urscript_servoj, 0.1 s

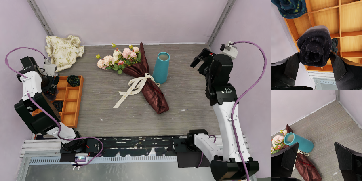R joints 0 51 62 -27 14 24, 309 -325 342, 93 -22 -28, -31 -90 -32, 86. L joints 30 91 72 -49 2 43, 284 498 136, 35 16 -92, -17 -96 -23, 67. Camera -184 -7 953, 49 0 -87, -1 -100 -1
servoj([0.0062, 0.8901, 1.0796, -0.4740, 0.2451, 0.4172]) # right
rq_move(0) # right
servoj([0.5284, 1.5823, 1.2595, -0.8627, 0.0374, 0.7457]) # left
rq_move(57) # left

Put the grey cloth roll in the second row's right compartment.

servoj([0.4651, 1.4684, 1.1779, -0.9022, 0.0294, 0.6864]) # left
rq_move(176) # left
